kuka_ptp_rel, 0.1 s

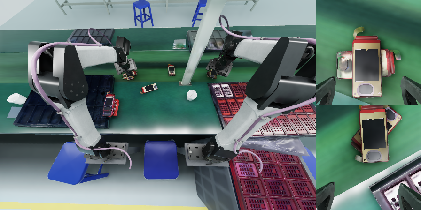R joints -11 119 91 -37 8 17, 478 -379 95, 37 -22 -90, -49 -87 1, 75. L joints -11 122 89 -27 -17 -26, 513 213 83, 51 20 -83, 35 -94 -1, 75. Camera 22 -20 558, 41 3 -91, 2 -100 -2

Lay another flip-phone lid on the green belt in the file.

R: PTP_REL {A1 -0.31, A2 2.38, A3 3.65, A4 -1.05, A5 0.01, A6 -0.06}
R: GRIP(75.9)
L: GRIP(76.0)
